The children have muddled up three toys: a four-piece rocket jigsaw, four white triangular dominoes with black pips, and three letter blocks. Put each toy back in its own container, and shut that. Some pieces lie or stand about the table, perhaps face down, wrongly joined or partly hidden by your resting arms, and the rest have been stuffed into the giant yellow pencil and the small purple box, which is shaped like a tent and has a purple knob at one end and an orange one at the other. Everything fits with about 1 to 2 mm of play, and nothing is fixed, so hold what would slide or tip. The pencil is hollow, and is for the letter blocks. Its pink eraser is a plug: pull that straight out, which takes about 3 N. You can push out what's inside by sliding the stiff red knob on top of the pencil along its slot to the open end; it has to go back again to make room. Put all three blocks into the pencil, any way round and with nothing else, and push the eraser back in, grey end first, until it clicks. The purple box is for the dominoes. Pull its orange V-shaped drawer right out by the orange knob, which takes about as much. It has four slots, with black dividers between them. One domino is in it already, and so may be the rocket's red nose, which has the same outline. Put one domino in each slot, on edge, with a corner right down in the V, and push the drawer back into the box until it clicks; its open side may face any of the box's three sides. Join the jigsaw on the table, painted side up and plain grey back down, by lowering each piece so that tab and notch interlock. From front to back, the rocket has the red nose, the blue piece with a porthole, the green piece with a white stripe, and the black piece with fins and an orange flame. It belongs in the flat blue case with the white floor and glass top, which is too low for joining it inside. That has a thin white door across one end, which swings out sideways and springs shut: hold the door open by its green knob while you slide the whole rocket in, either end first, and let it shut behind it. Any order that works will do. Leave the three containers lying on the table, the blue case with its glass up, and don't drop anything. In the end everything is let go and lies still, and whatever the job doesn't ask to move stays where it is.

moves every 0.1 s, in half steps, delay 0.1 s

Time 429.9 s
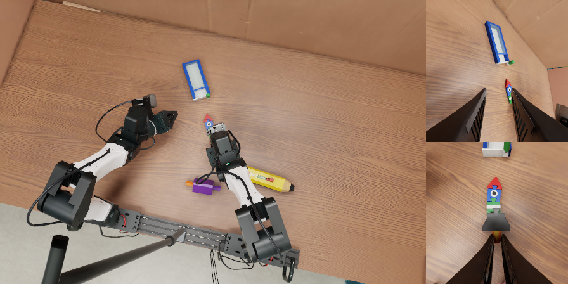C576 R504781318485585550595499530013 L467770341557559557576436490038

L563490553563582536500
L562490551568582534500
L562492551572582530500
L562492551572582527500
L565494548571580523500
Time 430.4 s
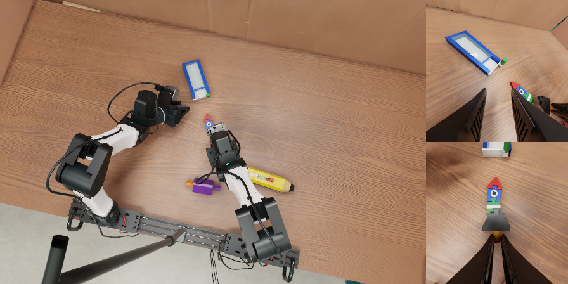C576 R504781318485585550595499530013 L475776350568557545570466437038

L566496547569576522500
L563504536551556512500
L561510527534536506500
L542500517520522500500
L534486509513514496500
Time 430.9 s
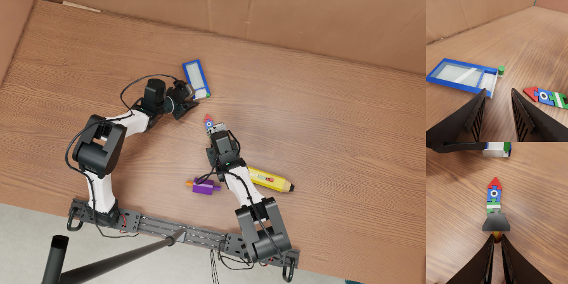C576 R504781318485585550595499530013 L483783358575555537547495412038

L524474507511510494500
L521474507510510493500
L521476507509508494500
L521476507509508494500
L518480504506508494500
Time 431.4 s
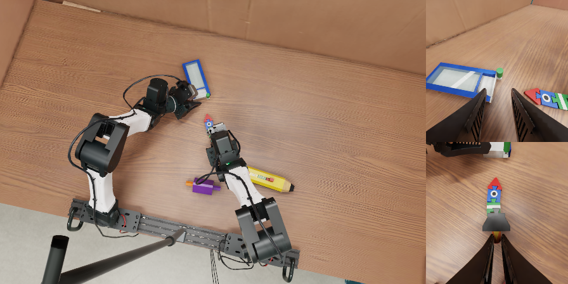C576 R504781318485585550595499530013 L485782359576554537545498411038

L511488500504506496500
L506496500
hold
hold
hold
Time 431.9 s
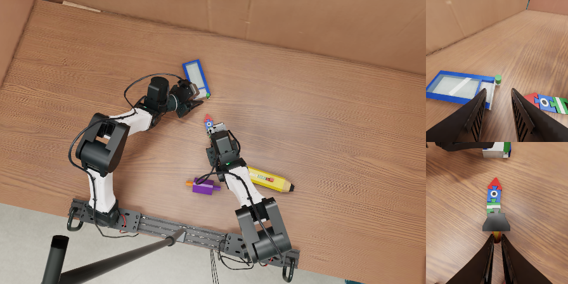C576 R504781318485585550595499530013 L486780359578551535542499409038

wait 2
R499508499497502500500 L511506506
R496514499496502499500 L525512511
R494520497492502497500 L534520514
R492526497492502497500 L534524517
R490524499493500499500 L527524521499494501500
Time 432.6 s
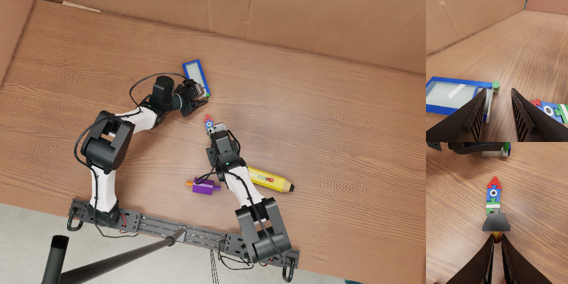C576 R504781318485586549595499530013 L491782361579551534539500408038

R493524499493500499500 L523522523499492501500
R496518499 L511514517499492501500
R494518500 L501508513499492501500
R494518497 L496504510499492501500
R494518497 L493502510499492501500
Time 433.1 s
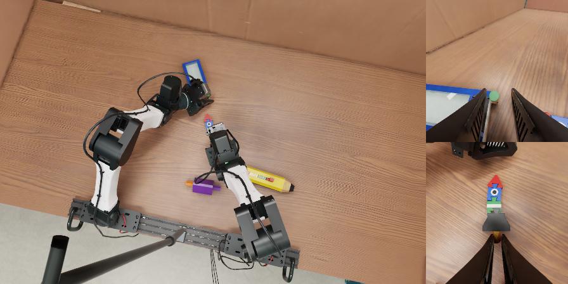C576 R503782318486586548595499530013 L496785362580550534539500408038

R496514499 L494504508499492501500
R497508500 L493504507499494501500
L494504506499494501500
L496504504
L496504501
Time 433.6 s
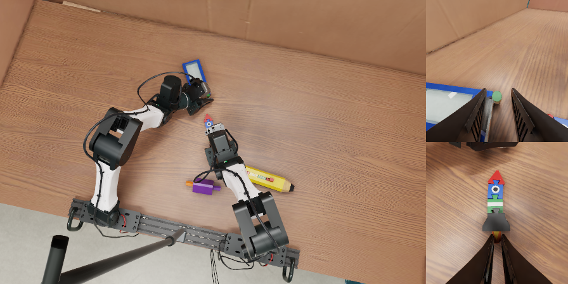C576 R503784317486587546595500530013 L496785363579551535541500409038

hold
hold
hold
R499500499 L499502499499500499471
L499502499499500499471
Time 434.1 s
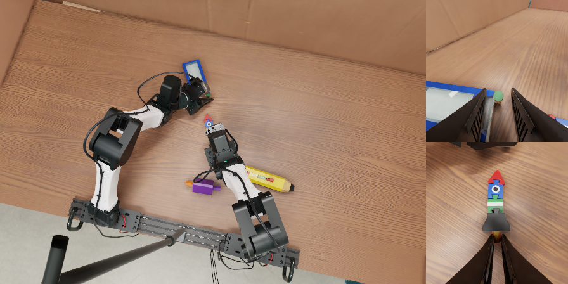C576 R503784317486587546595500530013 L495785364578551536542500409030

R499506496499500499500 L499504499497502500488
R500514494496500499500
R501520493494500497500
R504520493494500497500
R501512496 L500500497500502500506
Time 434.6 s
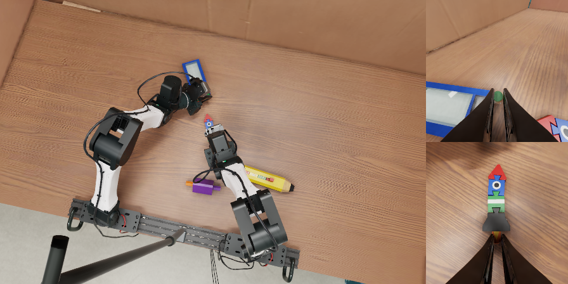C576 R503787316487589544595499530013 L496785364578551536542500409013

R501504499
hold
hold
hold
R500504497
R500504497
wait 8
R501502499
R503502497
R501502499
hold
hold
hold
hold
hold
hold
L499502479
L496502456
L482502442
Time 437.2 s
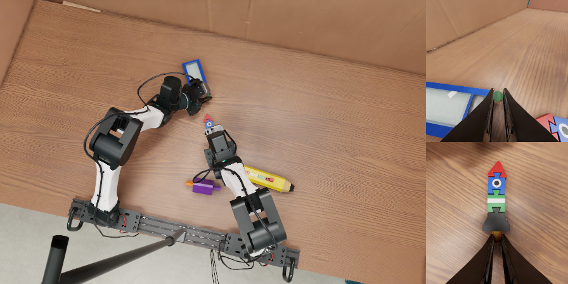C576 R503787316487589544595499530013 L495786362579550535541500409013

L475496435
L459496445497494503500
L449496454497494503500
L439496467499494501500
L432496474
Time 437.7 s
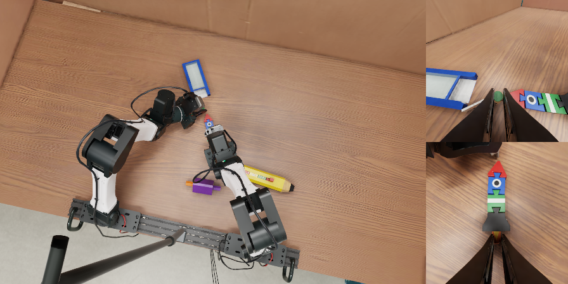C576 R503787316487589544595499530013 L490787350579551534540499408013

L427496488
L425494501
L428494518
L429494531
L440492539500494503500
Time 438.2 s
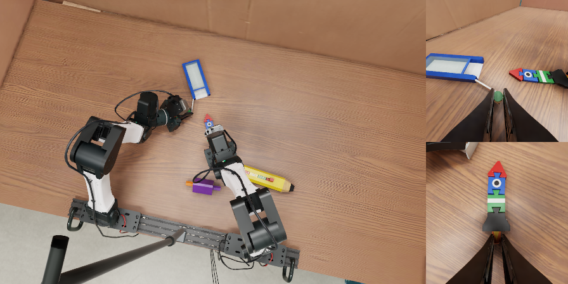C576 R503787316487589544595499530013 L477787348580550533539499408013

L455492542
L477492528
L489494517
L493498510
L494498508
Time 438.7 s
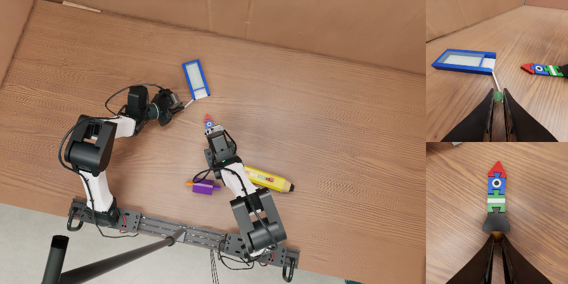C576 R503787316487589544595499530013 L470786353579551534540499408013

L493498510
L493498510
L494498508
L496500507
L497500506
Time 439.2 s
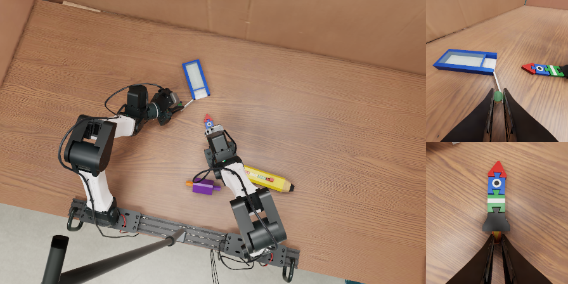C576 R503787316487589544595499530013 L470786354579551534541499409013

L499500504
hold
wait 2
R501502518501504501500
R501504538504506501500
R493502552504504501500
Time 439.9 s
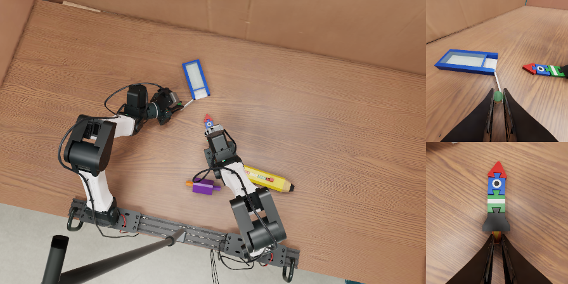C576 R502788317487589544595499530013 L470785354579551535541499409013

R491500559
R491500562
R500500500500500500500
R500500500
R506498492
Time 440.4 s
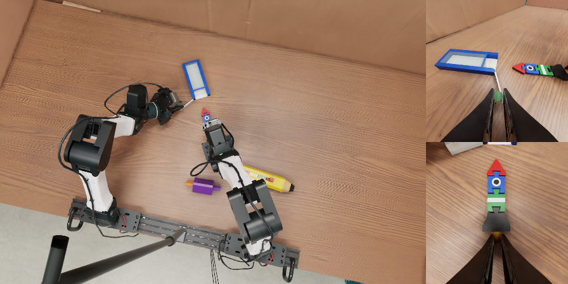C576 R501788322487588545595499530013 L470786354578551535541499409013

R504498490
R503494492
R504492490
R503492511500502500500
R500492528500504500500
R495492547
R494494559
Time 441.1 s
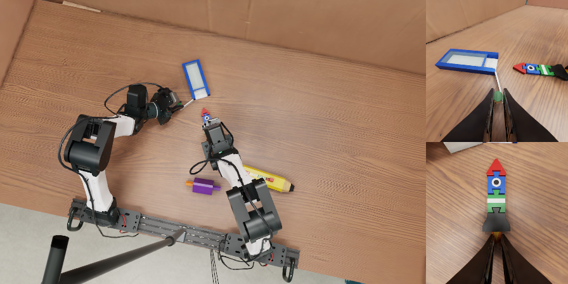C576 R500788323488589543595499530013 L469786354578551535541499409013

R493494564
R493494564
R491494562
R491492562
R491492562
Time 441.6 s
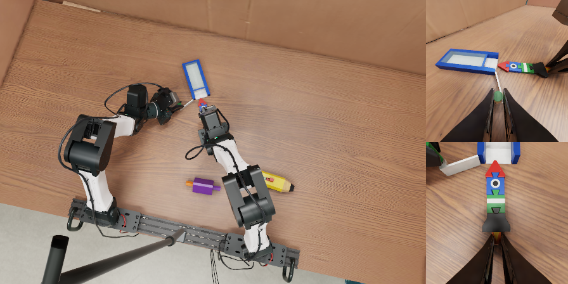C576 R497788334488590543596499529013 L469786354578552535541499409013

R491492562
R491492565
R491492565
R491492562506502503500
R493492558
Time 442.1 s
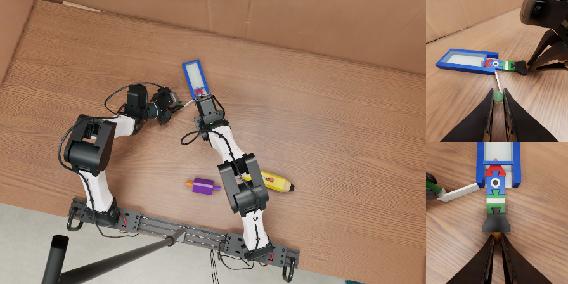C576 R494788345488590543596499529013 L469786354578552535541499409013

R498492541
R504492527
R507492516
R507492516
R507492516
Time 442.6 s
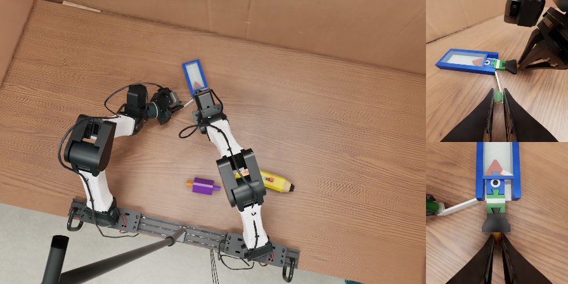C576 R492788350488589544596499529013 L469786354578552535541499409013

R507492513
R506492509
R504492507
R503492506
R501494504
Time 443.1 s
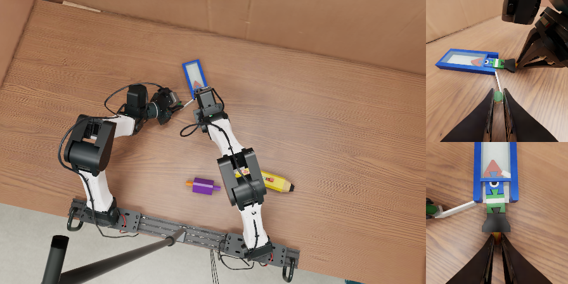C576 R493788351487589544596500528013 L469786354578552535541499409013

R499494504
R499494504
R499494504
R499494504
R499494504
R497494503
R499494501
R499496501
R499496501
R499496501
R497496500
R499496501
R499496501
R499496501
R499496501
R491496508500498497500
R486496514499498496500
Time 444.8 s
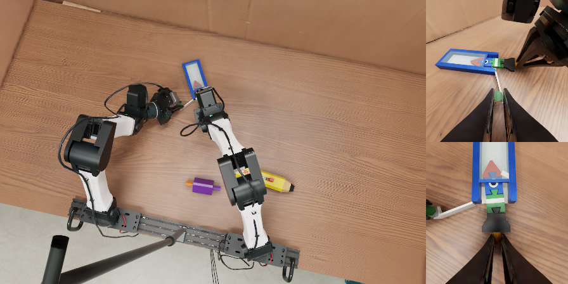C576 R493788352487589544596500528013 L469786354578552535541499409013

R484500521
R487512515494498497500
R490520513493498496500
R491520514494498497500
R491516517
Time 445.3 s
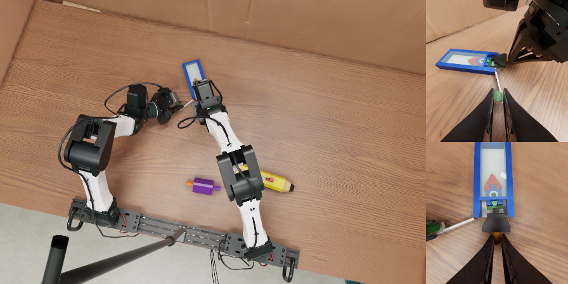C576 R492785358488588545596498527013 L469786354578552535541499409013

R491516517
R490516518
R487516518
R486514525
R486514531
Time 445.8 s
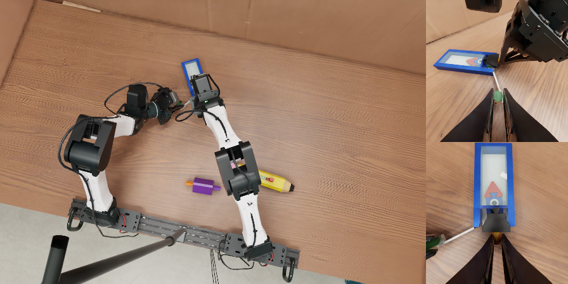C576 R490785363488589544596499528013 L470785355578551535541499409013

R487512532 L499504499
R488512534 L499504496
R498512524 L499506496
R504512516 L499506493
R510514510501504496500 L499508493
